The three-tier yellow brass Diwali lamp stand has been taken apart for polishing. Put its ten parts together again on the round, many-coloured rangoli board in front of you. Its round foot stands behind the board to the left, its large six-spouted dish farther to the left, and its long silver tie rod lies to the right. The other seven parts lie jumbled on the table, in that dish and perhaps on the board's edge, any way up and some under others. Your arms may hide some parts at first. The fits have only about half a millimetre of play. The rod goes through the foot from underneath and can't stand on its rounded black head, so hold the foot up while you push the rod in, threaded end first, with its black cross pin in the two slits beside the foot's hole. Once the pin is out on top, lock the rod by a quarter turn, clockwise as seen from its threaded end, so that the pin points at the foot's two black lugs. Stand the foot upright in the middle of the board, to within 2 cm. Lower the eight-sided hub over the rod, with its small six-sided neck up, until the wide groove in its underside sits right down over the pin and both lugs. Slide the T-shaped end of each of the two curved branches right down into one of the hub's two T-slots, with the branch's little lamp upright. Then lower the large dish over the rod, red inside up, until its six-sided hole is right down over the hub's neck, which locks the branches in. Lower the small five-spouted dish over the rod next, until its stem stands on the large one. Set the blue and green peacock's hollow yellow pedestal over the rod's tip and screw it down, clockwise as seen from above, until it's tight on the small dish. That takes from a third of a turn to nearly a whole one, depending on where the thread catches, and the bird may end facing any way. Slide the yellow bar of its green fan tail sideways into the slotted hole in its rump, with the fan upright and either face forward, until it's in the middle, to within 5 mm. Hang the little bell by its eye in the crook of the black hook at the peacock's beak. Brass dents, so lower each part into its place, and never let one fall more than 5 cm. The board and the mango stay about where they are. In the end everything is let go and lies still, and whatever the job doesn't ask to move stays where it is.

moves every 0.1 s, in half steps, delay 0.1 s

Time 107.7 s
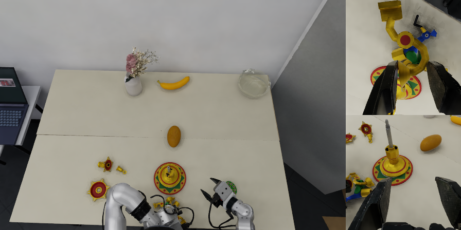C563 R528741295433541562568500573051e560740228 L497763272513597519410519461032e454704278

R484498491511488500500 L494478507508526471490
R470498484517480500500 L491474506510530466490
R461498479522474500500 L495476498509534464490
R453496473526470500494 L493474498508534465490
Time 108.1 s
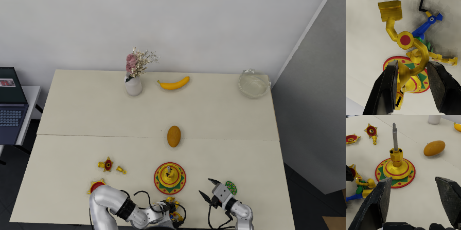C563 R525740293429536560563495578051e559741226 L494758275532592524411538473032e441701275

R450496472529468502494 L494474496508536465490
R448494471529468502494 L494474496508536465490
R448496471529466502500 L494476496508534465490
R450498471526468500495 L492476497508534465490
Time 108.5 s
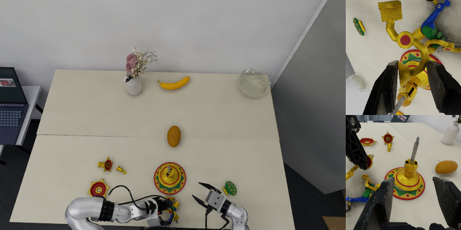C563 R517738289418525551548482586044e556744223 L492752278556580522419558492032e425699265

R450500471526468500500 L490478497508534465490
R450500471527466502495 L488476498506532465490
R450500471527466502500 L487476499506532465490
R449498469529466502495 L486474501506530465490
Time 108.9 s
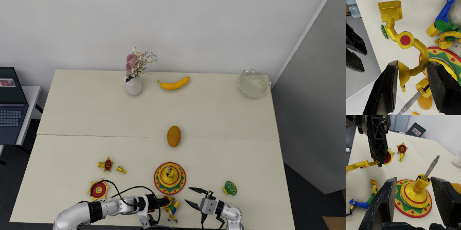C563 R509737284409516538532467589038e553746223 L491747279575564515434575510032e419698257

R449498469529466502500 L484474504508530465490
R449500469527468502500 L483472507508526465490
R454500471524470501500 L483474507506524467490
R464502475518476502500e500500511 L487480505503518475490
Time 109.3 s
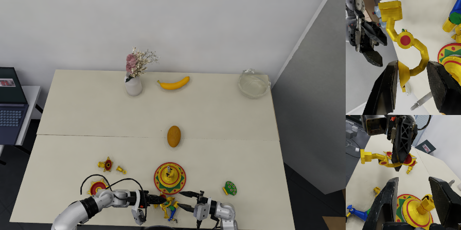C563 R501737279403510523516451586035e550748226 L489742280589546504455586525032e417699255

R470500479513480501495e504498511 L491484504503514480490
R474500482510484503495 L493484503502512482490
R474496484510486504500 L493486503502510484490
R478500487508486503500 L493488503500510485490
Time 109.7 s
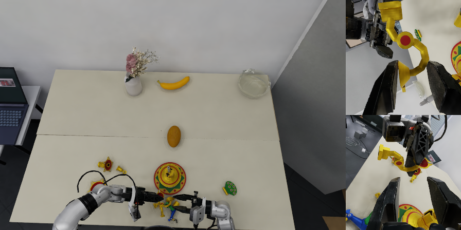C563 R496736276401508514507443582030e550748228 L487738281594535497468589531032e418700256

R482502488505488502500 L494492502500508489490
R484502487504488500500e507496508 L494492502500506489490
R482500488506488500500e509494507 L494490502501506487490
R482498488507490502500 L494490502499508487490
